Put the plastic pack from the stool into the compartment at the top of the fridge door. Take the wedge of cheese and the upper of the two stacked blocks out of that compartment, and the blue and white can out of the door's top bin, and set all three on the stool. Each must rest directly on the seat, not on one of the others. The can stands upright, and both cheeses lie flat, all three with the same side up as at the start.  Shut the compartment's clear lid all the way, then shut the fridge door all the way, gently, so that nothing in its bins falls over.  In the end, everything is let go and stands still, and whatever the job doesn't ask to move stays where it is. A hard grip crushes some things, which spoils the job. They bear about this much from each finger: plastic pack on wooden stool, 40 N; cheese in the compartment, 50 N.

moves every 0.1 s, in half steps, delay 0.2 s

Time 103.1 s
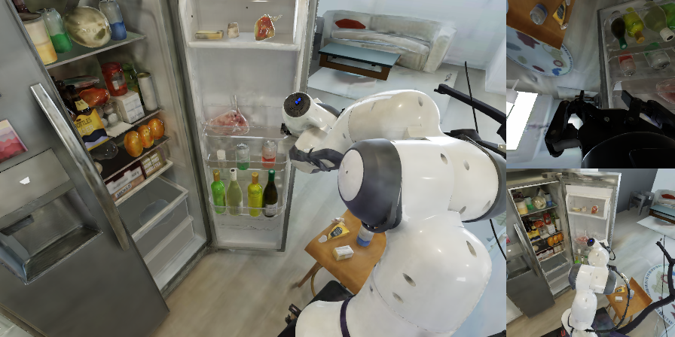C541 R547647464521573565404504527087e559565316

R489464631498484514500e537560597
R497478631498486514500e536568601
R501484613500490513500
R502488603500494513500
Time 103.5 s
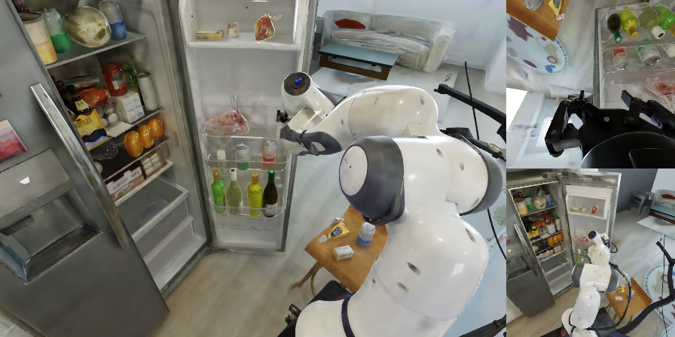C541 R543640473515575564402505517087e561568321

R501488592501496511500
R501484586501496511500
R501484580503498511500
R503484572503498511500
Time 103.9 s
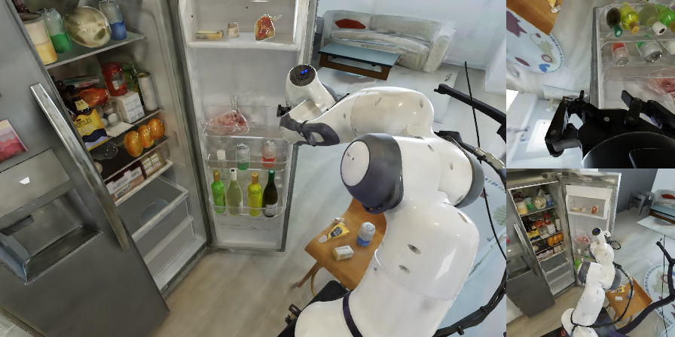C541 R543640483511577563401505512087e564573329

R503486566503500511500
R505486560503500511500
R503486557503500511500
R503486557501500511500
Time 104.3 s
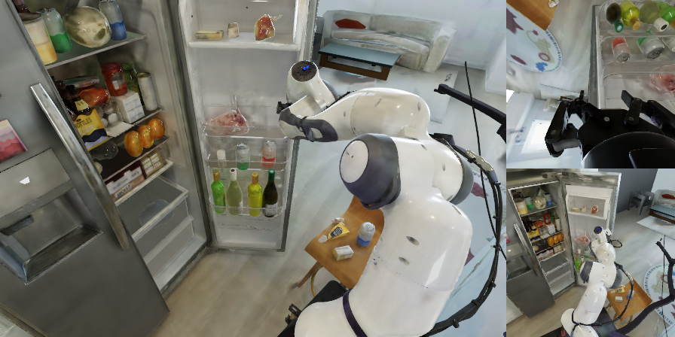C541 R543640488509577563401504509087e565577334

R502486553501500509500
R502486547503502509500
R502488540503502511500
R503488537503504511500
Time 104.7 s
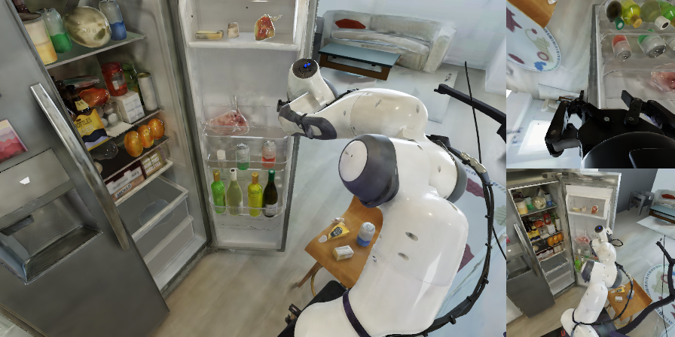C541 R543640491508577563400505508087e566579336

R506488535503504509500
R506488533503504509500
R507486531504502507500
R508482528505502506500
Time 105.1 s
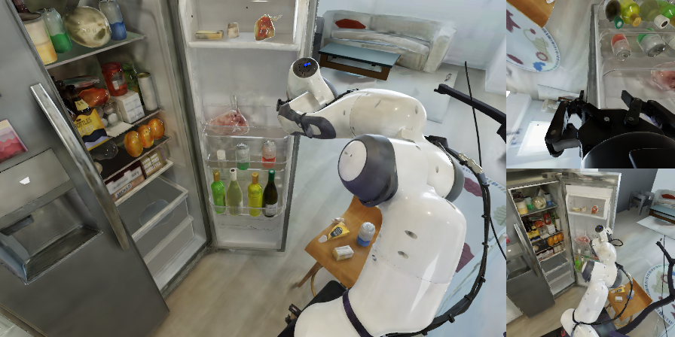C541 R543640492507578563400503508087e566580337

R509480519
R507482512
R505488504
R502494499
